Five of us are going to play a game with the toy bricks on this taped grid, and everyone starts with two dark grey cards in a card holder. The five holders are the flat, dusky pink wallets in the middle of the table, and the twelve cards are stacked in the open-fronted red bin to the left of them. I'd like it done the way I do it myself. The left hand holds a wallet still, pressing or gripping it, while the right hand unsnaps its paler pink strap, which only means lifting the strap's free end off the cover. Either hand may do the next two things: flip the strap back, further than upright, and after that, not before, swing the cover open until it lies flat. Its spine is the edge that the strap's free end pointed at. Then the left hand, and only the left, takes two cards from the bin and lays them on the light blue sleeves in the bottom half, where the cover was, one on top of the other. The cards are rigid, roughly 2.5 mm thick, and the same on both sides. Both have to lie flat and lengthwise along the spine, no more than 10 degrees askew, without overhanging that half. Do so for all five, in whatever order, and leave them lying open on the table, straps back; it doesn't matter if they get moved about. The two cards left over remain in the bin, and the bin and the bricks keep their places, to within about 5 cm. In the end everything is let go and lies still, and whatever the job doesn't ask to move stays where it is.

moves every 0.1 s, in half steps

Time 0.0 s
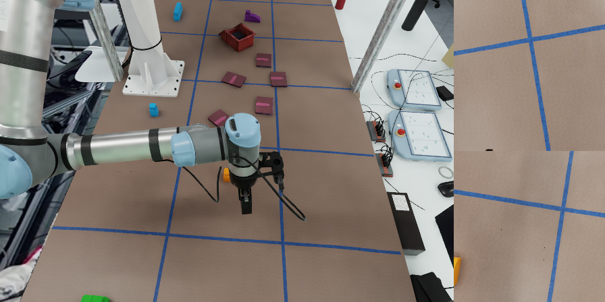C554 R515699348506600498508497400087 L534695738500600504475504403088

R503504512500500500460 L501502488498500500460
R503506524500502498460 L503504478498498500460
R506510534500502498460 L504506466496498500460
R509510542 L503508458
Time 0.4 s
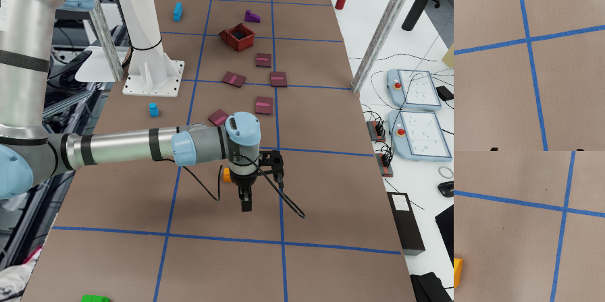C554 R515699349507600498508497400078 L534696737499600504476504403079

R509512546500502498460 L505508452496498500460
R509512548500502498469 L505508450496498500460
R509512550500502496483 L507508449496498500460
R509510548500502496484 L505508452496498500460
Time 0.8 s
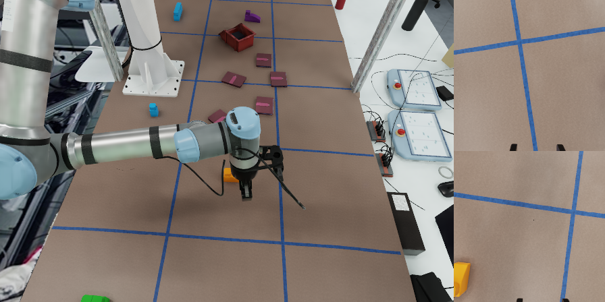C554 R516701355507600497507497400043 L534697732499600502477502403043

R509510548500502496489 L505508452496498500460
R509510546 L505508452496498500469
R509512548 L507508449496498500484
R509512548 L507506449496500500492
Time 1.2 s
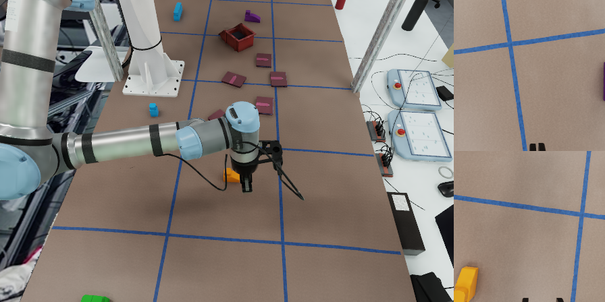C554 R517702361509600497505497400031 L535698726499600500478500402004

R509512550502502498500 L507506447494500500495
R511512549 L505508448
R511512549502502496500 L505508448494498500500
R509510548 L505508452
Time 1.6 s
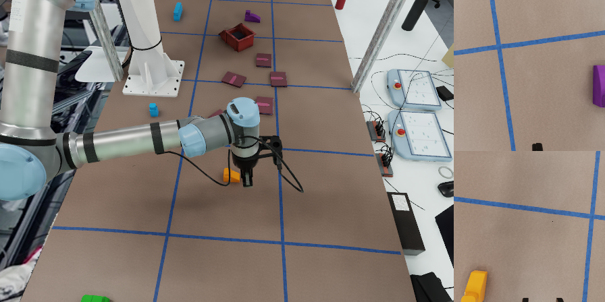C554 R518704365509600498505497400031 L536699721499600499478498402000

R509510548 L505508452
R509510550 L505508452496498498500
R511510549500502496500 L505508450
R511512551 L505508450494498498500
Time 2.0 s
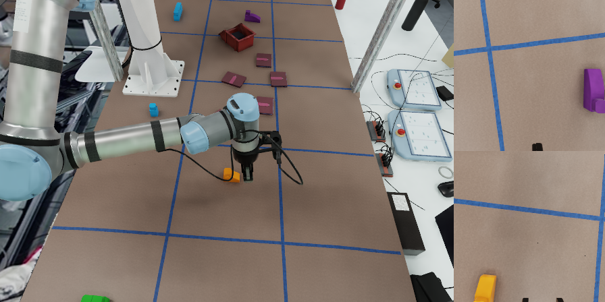C554 R519705371510599498504497400031 L536700715499600497479497402000

R511512551 L505508448
R511512551 L507506447
R509512552500502496500 L507506447494498500500
R509510548 L505506452
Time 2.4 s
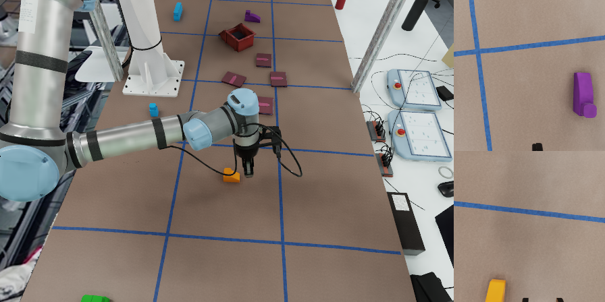C554 R520707377512599497503497400031 L537701709499600495480495402000

R509510548 L505508452
R509510548502502496500 L505508452496498500500
R509510550 L505508450
R511512549 L505508450496498500500
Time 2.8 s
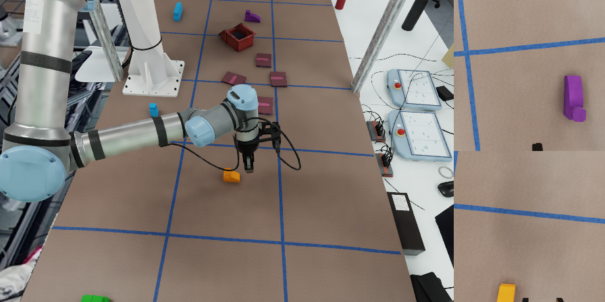C554 R521708383513599497502497400031 L537702703499600493481493402000

R511512551502502496500 L505508448494498500500
R511512551 L505508448494498500500
R509512552 L505508448
R509510548 L505508452
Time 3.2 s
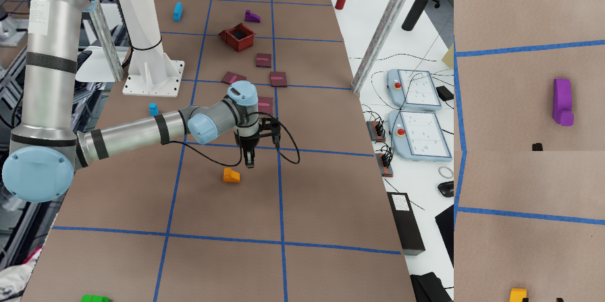C554 R522710388514599498501498400031 L538703697499600491482491402000

R509510548500502496500 L505508452496498500500
R509510548 L505508452
R509510550 L505508450494498500500
R509510550 L505508450
